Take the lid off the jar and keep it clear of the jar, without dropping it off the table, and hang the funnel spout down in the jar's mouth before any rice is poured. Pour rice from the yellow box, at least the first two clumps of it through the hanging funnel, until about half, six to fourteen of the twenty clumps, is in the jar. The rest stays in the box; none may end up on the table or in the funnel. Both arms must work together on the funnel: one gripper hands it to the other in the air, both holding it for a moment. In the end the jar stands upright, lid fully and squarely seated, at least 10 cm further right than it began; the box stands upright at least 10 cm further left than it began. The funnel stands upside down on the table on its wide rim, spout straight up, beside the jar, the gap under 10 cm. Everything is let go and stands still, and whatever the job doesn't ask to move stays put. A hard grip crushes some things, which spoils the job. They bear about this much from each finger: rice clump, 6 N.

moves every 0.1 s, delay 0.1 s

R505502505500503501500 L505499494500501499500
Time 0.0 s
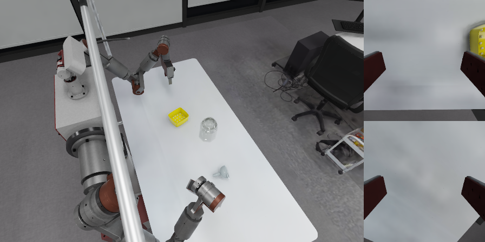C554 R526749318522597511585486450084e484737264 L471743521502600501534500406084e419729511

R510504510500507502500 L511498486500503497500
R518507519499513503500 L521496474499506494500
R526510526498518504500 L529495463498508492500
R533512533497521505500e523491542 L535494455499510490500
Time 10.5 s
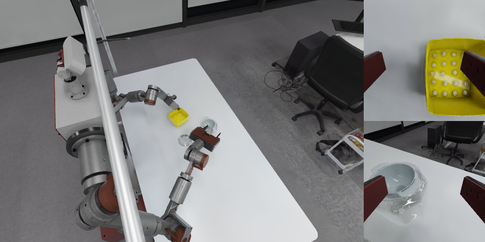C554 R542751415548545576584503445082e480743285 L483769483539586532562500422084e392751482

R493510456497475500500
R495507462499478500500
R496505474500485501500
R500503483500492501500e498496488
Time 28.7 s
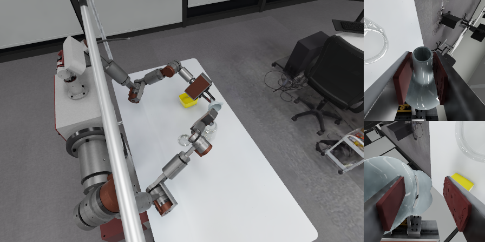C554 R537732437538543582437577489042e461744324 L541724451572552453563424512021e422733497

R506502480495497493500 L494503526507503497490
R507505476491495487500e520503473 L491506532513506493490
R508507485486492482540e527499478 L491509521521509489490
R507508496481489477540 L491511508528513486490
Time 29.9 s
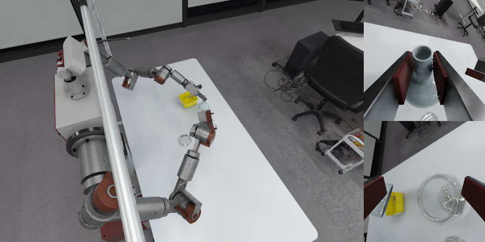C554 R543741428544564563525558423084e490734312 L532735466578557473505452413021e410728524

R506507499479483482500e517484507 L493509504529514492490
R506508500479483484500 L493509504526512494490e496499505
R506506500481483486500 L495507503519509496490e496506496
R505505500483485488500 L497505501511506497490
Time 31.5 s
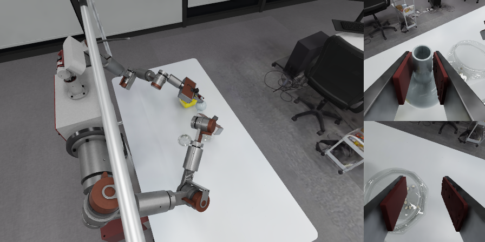C554 R547750427548574547570499429038e498726317 L529739468580558482478501403021e407729525

R498520502
R499517501
R499512501
R499508501 Le498507491
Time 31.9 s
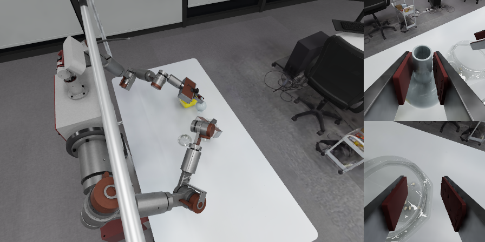C554 R547759428548574548571500429036e494730317 L529739467580558482478500402021e407730524

R500504500500500500465 Le498507492
R500502500500500500465e496503502
R500500500500500500485e496502503
R500500500500500500491
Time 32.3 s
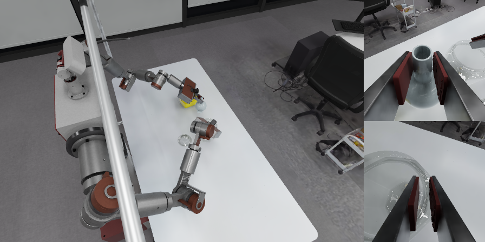C554 R547761428548574548571500429010e493731317 L529739467580558482478500403021e407731522

R500500500500500500491
R500501500500500500491
hold
hold
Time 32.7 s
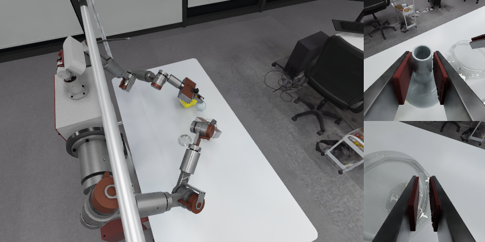C554 R547761428548574548571500429010e492731317 L529739467580558482478500403021e407731522

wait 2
R500496500
R500491500
R501484496
R503479493
R509485479 L502505496
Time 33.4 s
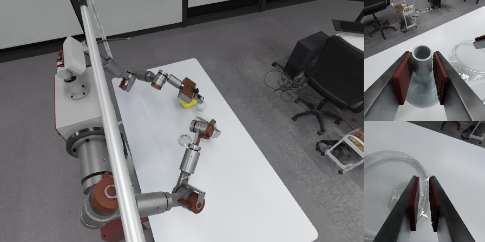C554 R546758427547575547571500430010e493731316 L529739467580558482478500403021e407732521

R514494464 L503509492
R516499458e500509469 L506516483e500514477
R517500458e499508469 L508524476e500518469
R516501459 L509529470
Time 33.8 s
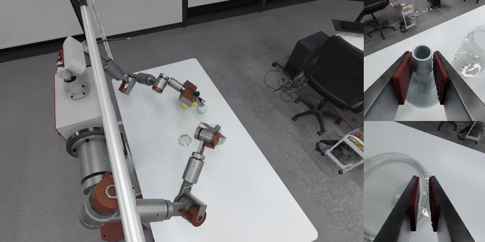C554 R551755412547575547571500430010e495733305 L530744462580558482478500402021e407735515

R516501459 L511532468
R512507469 L511533466
R508512480 L511533466e498515457
R504514491 L510532469e496514458
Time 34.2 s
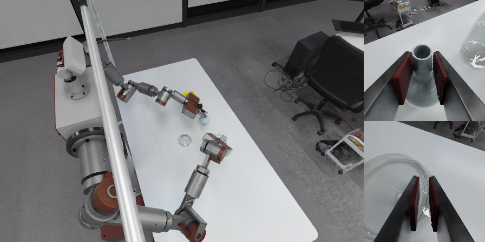C554 R557757397547575547571500429009e495734292 L535758448580558482478500403021e407741502

R501514498 L509532472
R500510500 L506525483
R500507500 L502518493
R499504500499500500526 L500515498
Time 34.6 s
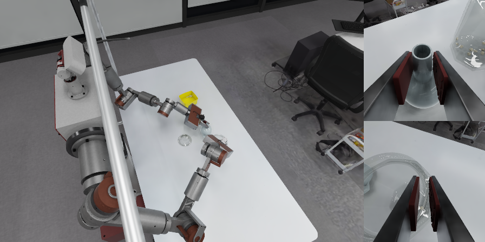C554 R558759397548573548571501429010e493735290 L538771439580558481477500403021e406745489

R499501499499500500526 L500514499
R500499500500500500513 L500510500
L500507500
R500492500 L500504500500500500529
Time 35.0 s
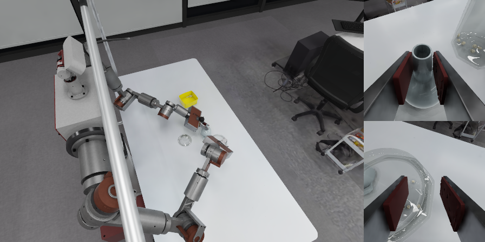C554 R558761396548574547571500429035e493735290 L538776439580558481477500403021e405746488

R500484500 L500501500500500500529
R492473503 L500500500500499500514
R482464506500499500500
R462479512499498501540
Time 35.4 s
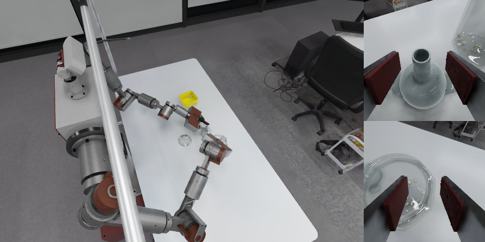C554 R555754396547575547571500429035e494734292 L538776438580557482478500403049e404746488

R445497518498498502540
R439503520498498501529e478514525 L499493501
R439503519499498501510e475514526 L497487501
R438503519499498502500 L493475502
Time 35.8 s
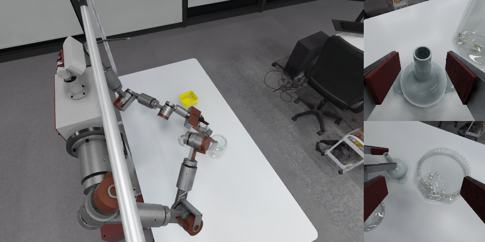C554 R533750404545576546572500431083e490737302 L538775439580558482478500402049e404746489

R438502519498498502500 L490465503500501500500
R443513523 L482461513499508499535
R449524527499499501500 L474461523499514498535e489491553
R467534525 L470466533499517497515e483483568
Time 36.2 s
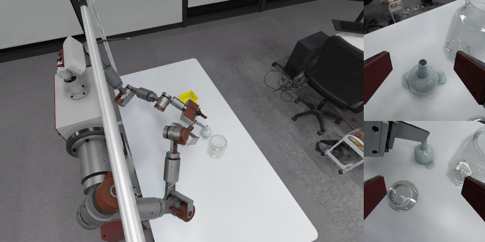C554 R508754413542578545573500432084e480741311 L531760442578557474469499405076e403743500

R483540523 L468470535498519497500
R492531515 L471474533499517497500
R495519510 L476477529499514497500
R498509505 L484485521499509498500
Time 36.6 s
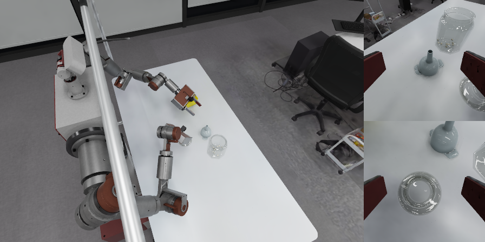C554 R501769421541579545574500433084e472744314 L519747456571552453445499416084e396731529

R499502501 L490491515500505498500
L495495506500503499500
L499499502
hold
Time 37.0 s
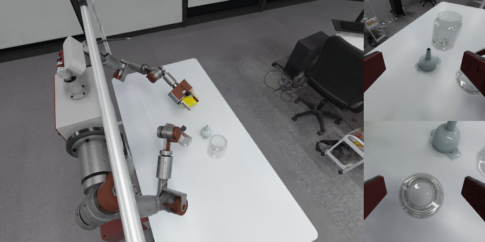C554 R500770422542579545574500433084e472745314 L515744461568551448439500421084e393723541

hold
hold
R500504501
R499508501
R498516501
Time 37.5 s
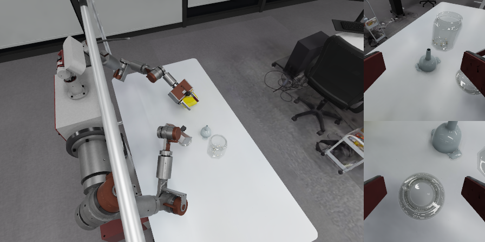C554 R500771423542579545574500433084e471745314 L515744461568551448439500421084e393723541

R499523502
R498524502
R498524501
R499518501
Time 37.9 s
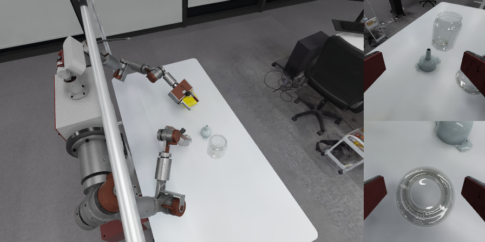C554 R499780424541579546574500433084e469747312 L515744461568551448439500421084e393723541

R499511501
R499505500500499500461
R500502500500499500461
R500500500500500500480
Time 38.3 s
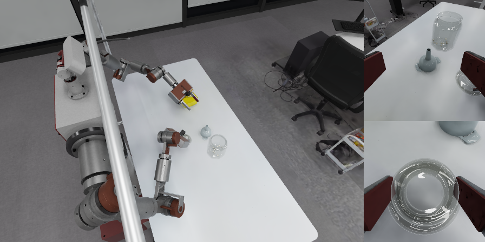C554 R499784424541579546574500433063e468747311 L515744461568551448439500421084e393723541

R500500500500500500484
R500500500500500500484
R500500500500500500484
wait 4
R501492500
R502484499
R503468498
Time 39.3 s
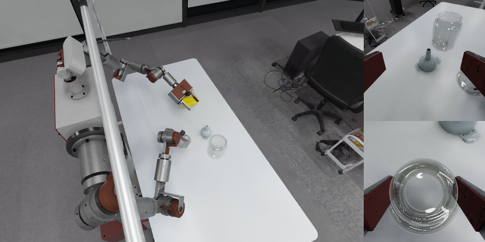C554 R499783423541579545574500433062e468747312 L515744461568551448439500421084e393723541

R506454497
R510446495500502500490e511489518
R514441493500504500490e513486523
R528449486500512500490
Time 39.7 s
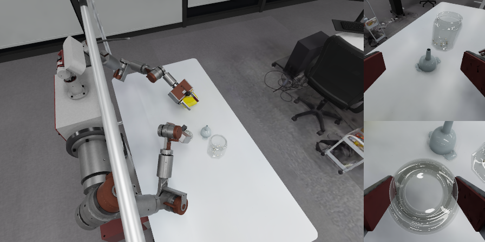C554 R502763421542580544573500431062e473743317 L515744461568551448439500421084e393723541

R541460478500520500490
R543474477500523500490
R542485477500523500490
R530491483500516499490
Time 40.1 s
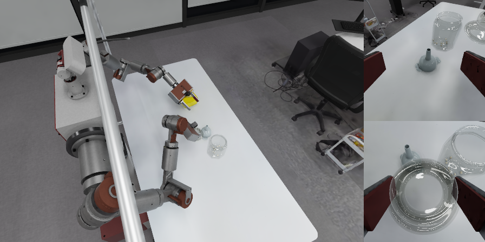C554 R519748412552580530550500413062e478737324 L515744461568551448439500421084e393723541

R519494490501510499490
R509498496501505500490
hold
Re505498499
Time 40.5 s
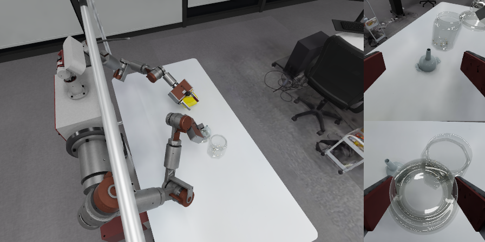C554 R526746408556579523538500407062e480736326 L515744461568551448439500421084e393723541

Re505498499
hold
hold
hold
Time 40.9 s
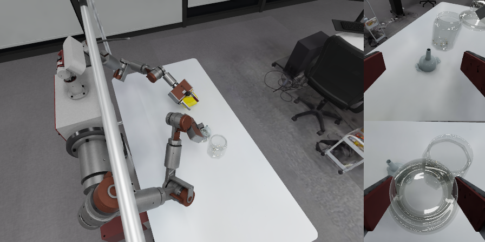C554 R526746408556579523537501407062e481735326 L515744461568551448439500421084e393723541

R505500499
R510500498
R519500496
R528500495
R535499494
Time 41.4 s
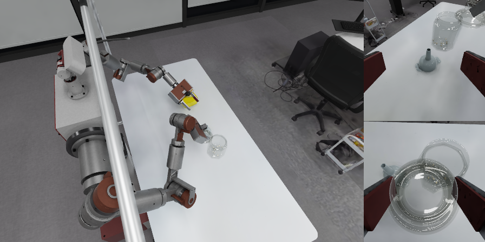C554 R532746407556579523538500407062e484734324 L515744461568551448439500421084e393723541

R539499493
R538501493
R536504493
R521508496
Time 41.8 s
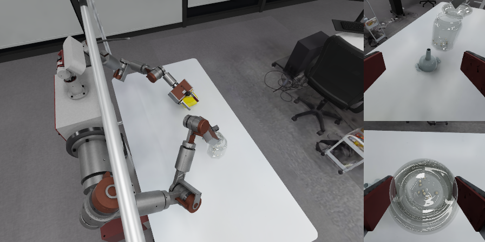C554 R548747404556579523538500407062e489732321 L515744461568551448439500421084e393723541

R507512498
R502513500
R500512500
R499508500
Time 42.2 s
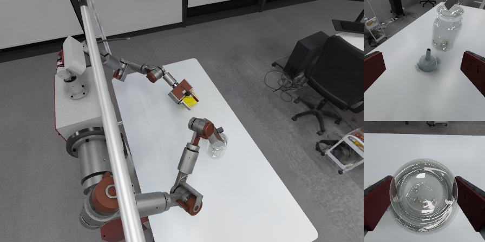C554 R552750404557579524537501407062e490732318 L515744461568551448439500421084e393723541

R500505500
R500503500500500500523
R500501500500500500523
R501500500500500500510
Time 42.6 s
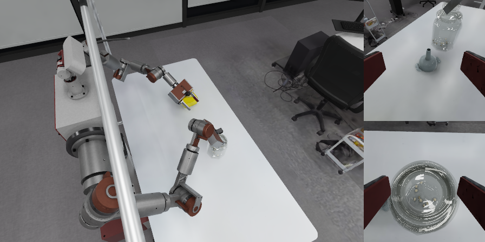C554 R552752404557579524538501407079e490733318 L515744461568551448439500421084e393723541

hold
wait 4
R500493499
R500487499
R495476499
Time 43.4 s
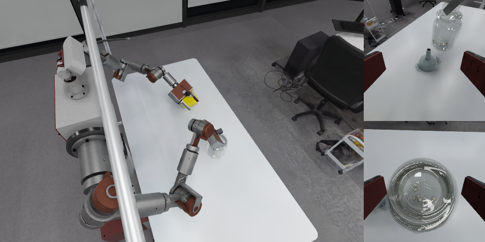C554 R552752403557579523537500407084e490732318 L515744461568551448439500421084e393723541

R491467497
R474471490
R458477483
R459484483
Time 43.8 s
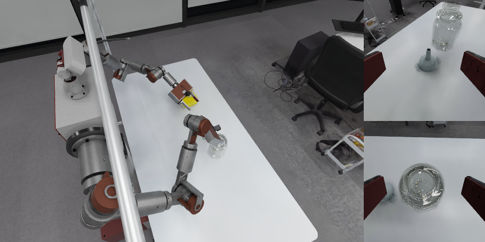C554 R544739400557579523537500407084e492730320 L515744461568551448439500421084e393723541

R464489485
R475492490
R484494494
R492497497
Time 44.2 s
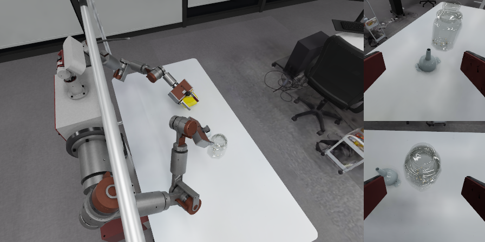C554 R531734394557579523537500407084e489732320 L515744461568551448439500421084e393723541

hold
hold
hold
hold
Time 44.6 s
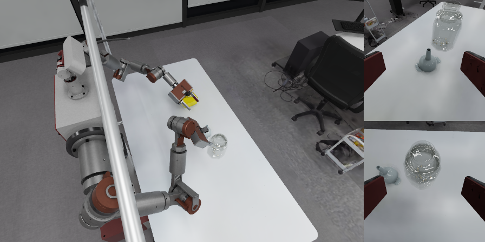C554 R529734394557579523537500407084e489732320 L515744461568551448439500421084e393723541

hold
hold
hold
hold
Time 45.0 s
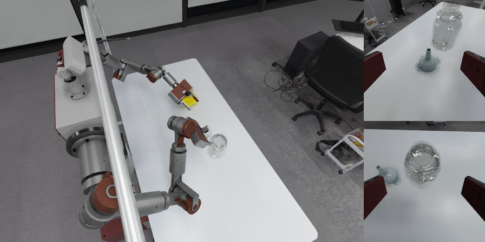C554 R529734394557579523537500407084e489732320 L515744461568551448439500421084e393723541

hold
hold
hold
hold
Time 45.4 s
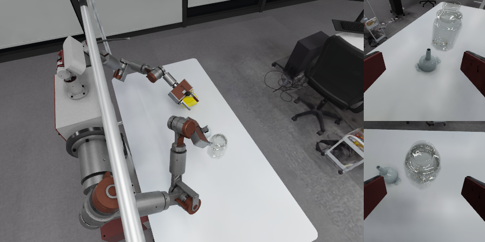C554 R529734394557579523537500407084e489732320 L515744461568551448439500421084e393723541

hold
hold
hold
hold
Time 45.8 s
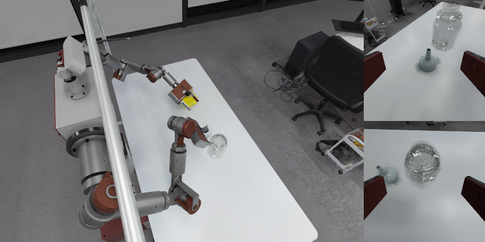C554 R529734394557579523537500407084e489732320 L515744461568551448439500421084e393723541

done
